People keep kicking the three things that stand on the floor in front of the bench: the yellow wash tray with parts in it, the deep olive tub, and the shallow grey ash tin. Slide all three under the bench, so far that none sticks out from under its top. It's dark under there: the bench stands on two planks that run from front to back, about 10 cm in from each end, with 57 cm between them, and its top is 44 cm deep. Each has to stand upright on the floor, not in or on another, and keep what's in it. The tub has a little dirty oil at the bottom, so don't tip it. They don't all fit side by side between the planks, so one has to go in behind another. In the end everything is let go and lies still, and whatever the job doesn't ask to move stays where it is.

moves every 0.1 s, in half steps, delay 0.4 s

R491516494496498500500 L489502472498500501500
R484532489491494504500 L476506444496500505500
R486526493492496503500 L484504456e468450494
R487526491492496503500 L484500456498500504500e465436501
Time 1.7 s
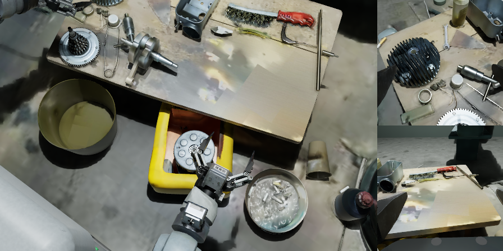C574 R529764318543524587590498456102e459743170 L434768420562559552564502423101e313724326

R482536487489494505500 L475506442499500506500
R478544484486494504500 L475510424496500505500
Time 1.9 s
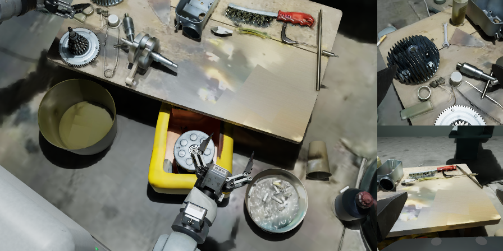C574 R527766317541527587591498458102e459742169 L431769415561560552564501423101e311722324

R486526490491496501500 L484504453e476450492
R484530489491496504500 L485502455497500502500e476440499
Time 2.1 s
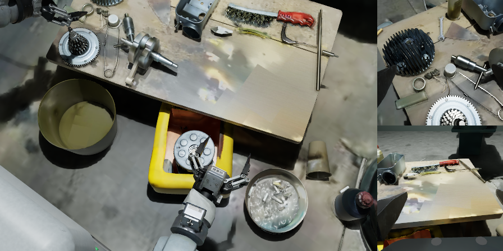C574 R526768317540529587591497459102e460741168 L430768412560561552565502424101e308717323

R480540487488494503500 L475506442497500507500
R473546484486492504500 L474508426494500506500
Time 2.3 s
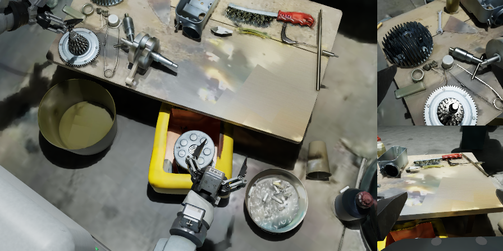C574 R524772315538534586592497461102e460740167 L427770405559563551565502424101e305713321

R484530489491494504500 L484502453e483466480
R484530489491496504500 L484506456497500502500e482458487
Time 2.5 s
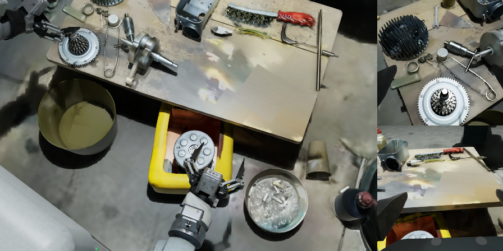C574 R523774314537536586592496462102e461739166 L426770401558563551565502424101e302709319

R480540487488494503500 L476516444496500505500
R473548484486492504500 L472520427494500506500
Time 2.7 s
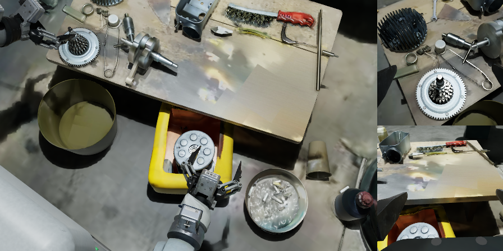C574 R521777313535540585593496464102e461739165 L423771396557565550565502424101e301706317

R484532489491496504500 L482510454
R484530489491496504500 L485516458497500502500e489466490
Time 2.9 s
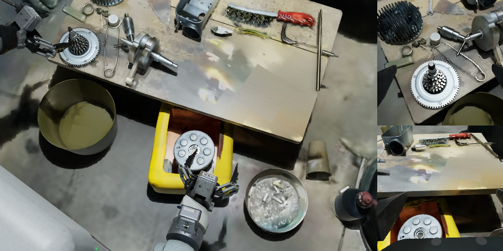C574 R519781312532544584594496466102e462738164 L421771391556566549565502424101e298703313

R479538485488494503500 L479526449497498502500e488460489
R475546483486492504500 L476538432494500506500
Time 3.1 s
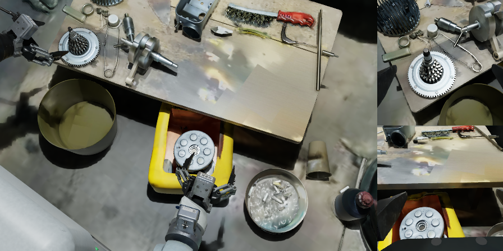C574 R517785311530548583595495469102e463737164 L418774384554569548565502424101e297702309

R484532489491494504500 L484524456
R484530489491494504500 L486528459497500502500
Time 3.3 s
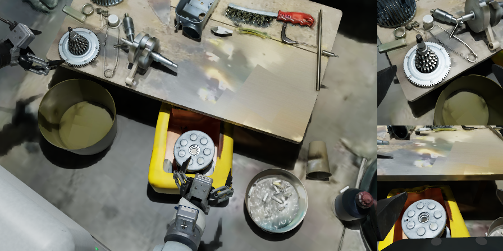C574 R515788310528551582595496470102e464737163 L417774381554569548566501425101e296699307

R480538487488494503500 L482538454497498502500
R476546485486494504500 L478552440493498504500e497482495
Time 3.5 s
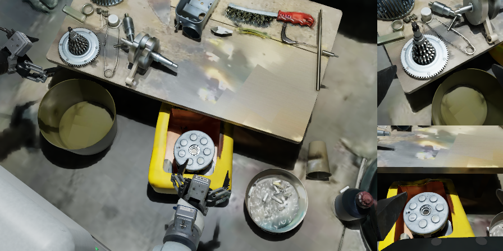C574 R513792308525555580596495473102e465736163 L414778374553571547566502425101e295696305

R484528489492496503500e524494497 L487534461495500503500e498486504
R484528489492494503500e528494496 L488538463495500503500
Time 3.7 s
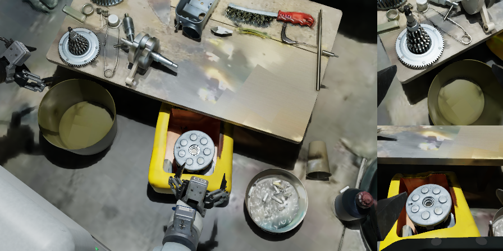C574 R512794307523557579597496475102e466736163 L413780372552571547566502424101e294695303

R480538487488492503500 L484548460498500504500
R476546485484492505500 L478562450494500506500
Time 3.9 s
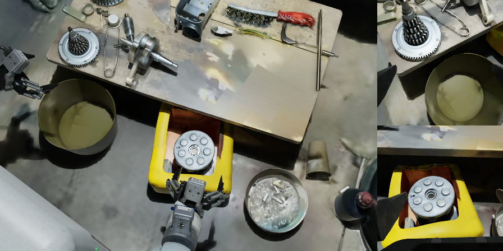C574 R509799306521561576597496477102e467735162 L411785366551572547566501425101e294694302

R485528491492496503500 L485540469
R485528491492496503500 L487538473
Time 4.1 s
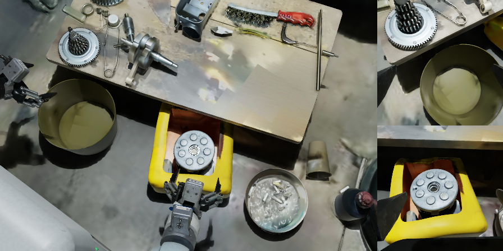C574 R508801305519563575598496478102e469735162 L410787363550573546566501425101e294693302

R479538485488494503500e528498503 L484548468499498503500
R476544485486492504500e537500505 L476564451494498506500
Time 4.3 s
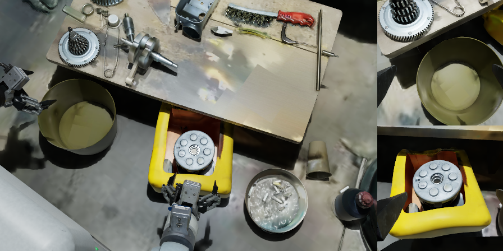C574 R505806303516568572598497481102e471735162 L408794358549575545566501425101e294693303

R485530491492494503500 L485540469
R486530490492496503500 L486540471497498502500
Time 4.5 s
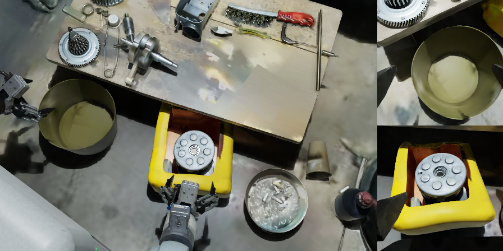C574 R504808302515569571598497482102e473735162 L408796356549575545566501425101e294694303

R480538487488494503500 L484548468497498502500
R479542485486492504500 L479558456495498503500
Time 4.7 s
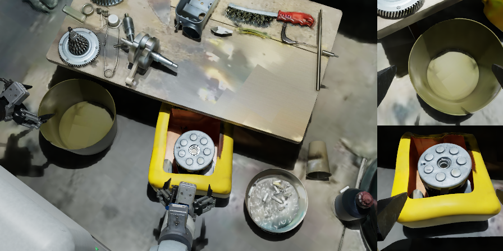C574 R502812301512573567599497485102e475735163 L405802351547577544566502425101e294695302

R485528491491494504500e530500507 L487540473
R489524490492496503500e532498506 L488534477498498504500
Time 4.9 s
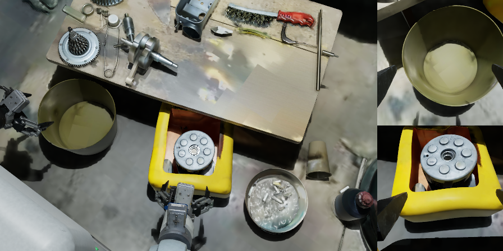C574 R500815300511574566599498486102e477736163 L405805349547577543567501425101e294697301

R487522491494496502500 L489530479
R490522492494498502500 L489530479497500502500
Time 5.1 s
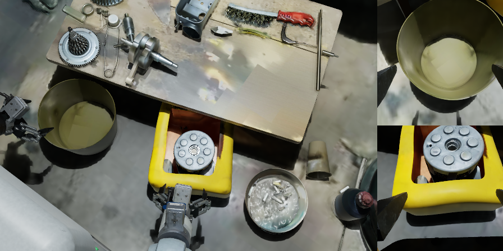C574 R498819298508578562599499489102e478736164 L403811345546578542567501426101e295699300

R493520493494498502500 L491524482
R494516494496498500500e528498506 L492518488
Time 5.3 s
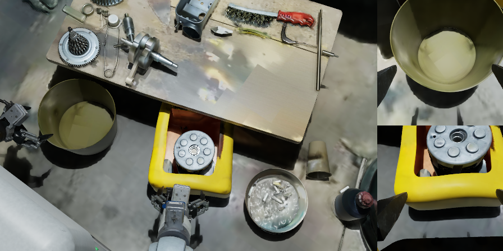C574 R497821298506579561600500490102e481736165 L402814343545579542567501426101e295701298

R492512495496498500500e532496506 L494516487
R495510496 L494516490499498503500
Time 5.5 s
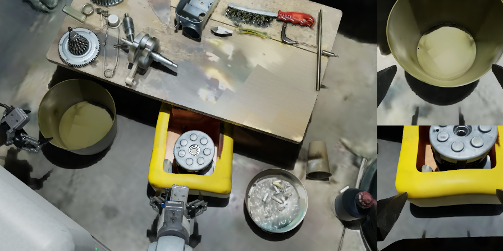C574 R495823297505581559600500491102e482736165 L401817340544580541567501426101e295702297

R495510496497498502500 L495514492
R497512495 L496512491
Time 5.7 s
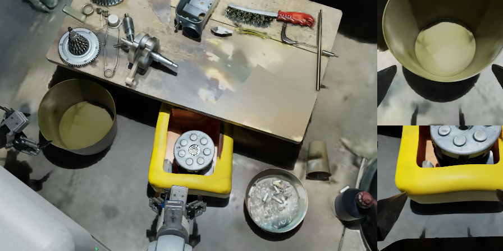C574 R495824296504582558600501492102e484736166 L400819339544580541567501426101e295702297

R496510498496498500500 L495514492
R496508498e530494507 L497510495
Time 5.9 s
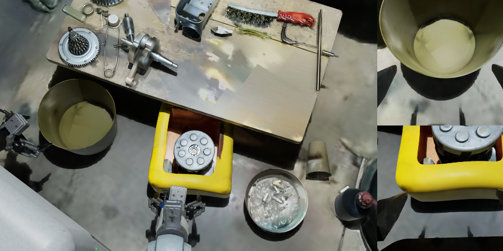C574 R494825296504582557600500492102e486736166 L400820338544580541567501426101e295703296

Re528492503 L497504499
hold
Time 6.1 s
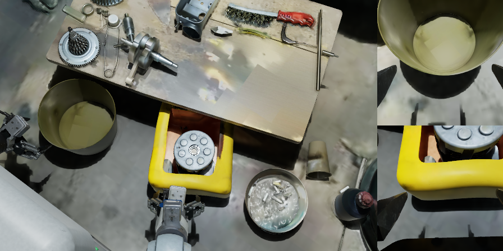C574 R494826296503583556600501493102e486736166 L399821337543580541568501426101e296704295

hold
hold
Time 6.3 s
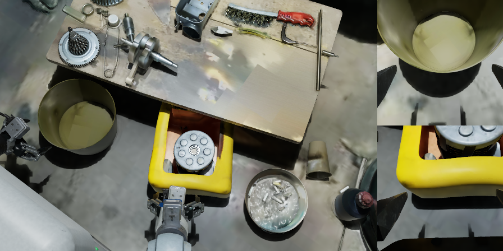C574 R493827295503583555600501493102e487736167 L399822336543580541568501426101e296704295

hold
R502530499503500501500 L501526502
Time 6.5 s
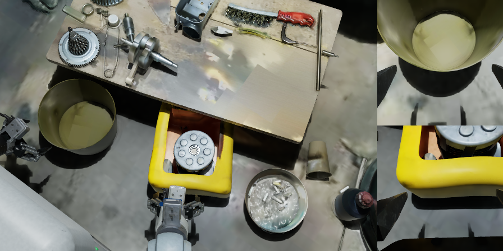C574 R493827295503584555600501493102e490736167 L399822336543580541568501426101e296705294

R502560499504500500500 L501552502498502501500
R500552493 L498544501
R497552495503500501500 L498544504
R499560503507500500500e506514517 L501556502
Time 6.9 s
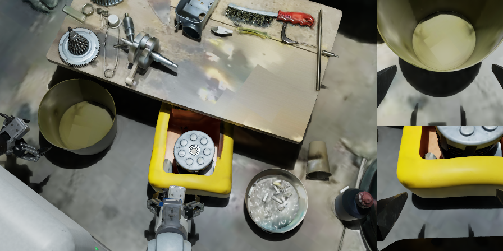C574 R494828296503582556600501494102e490736168 L399823337543580541568501426101e296706294

R497570492e505516518 L498560501
R499568498500500500500 L498564504
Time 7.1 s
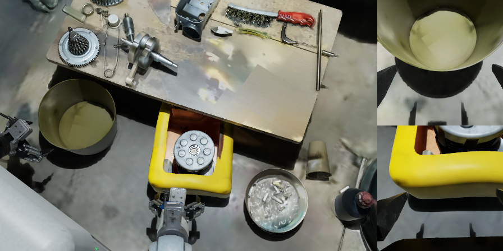C574 R494833295503582557600501494102e490737168 L399828337543581540567501426101e297709293

R501568509504502500500 L500570504500502500500
R499556506 L498556501
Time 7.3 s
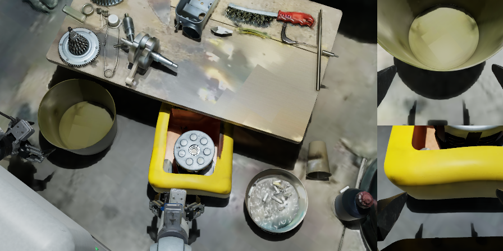C574 R494840296503580559600501494102e490738170 L400833337544581540567501426101e299713292

R499532513 L506544510
R498514534500502500500 L521538518
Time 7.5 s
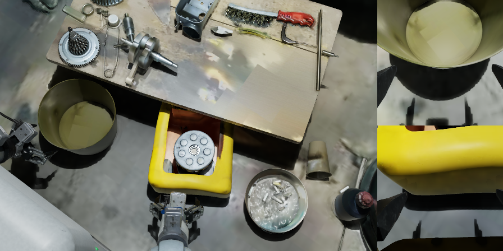C574 R494846296503580560600501494102e489741172 L400839337544581540567501426101e301718291

R496504545503504501500 L531524525
R496500545503506501500 L534510528
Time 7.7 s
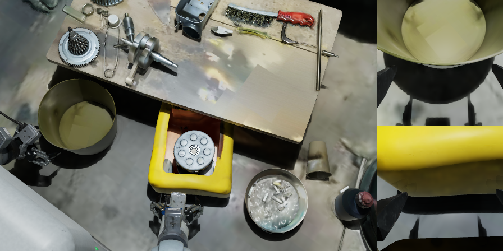C574 R494852296504579561600501493102e488743174 L400845338544581540566501425101e303721290

R496494564504516500500 L549502532502500496500
R493492581508524497500 L563502538506500494500
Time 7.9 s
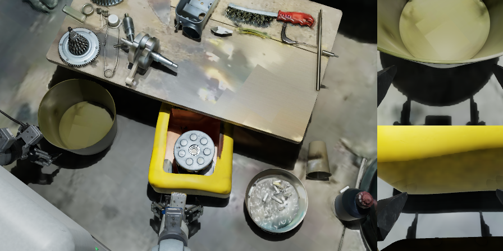C574 R494854299504580560600501493102e487745176 L402849339544581540566501425101e305725290

R491490560507516500500 L544502524504500495500
R495494558509514499500 L544502524504500495500
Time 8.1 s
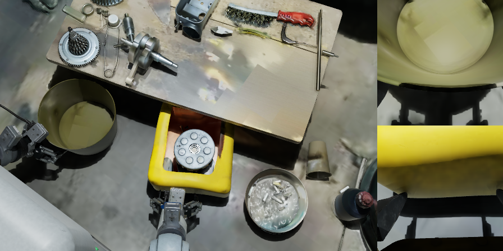C574 R493855302505580560600501491102e485748179 L405850342543581540566501425101e307729291

R500500567512520497500 L553506530504498495500
R497494559512514497500 L544502524504498495500
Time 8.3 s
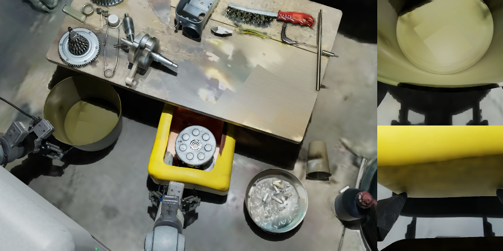C574 R492855309511579560598500482102e481751183 L410850345545579541566501425101e310732291

R500494559512512497500 L544504524506496494500
R506500568512518497500 L554510529506494494500
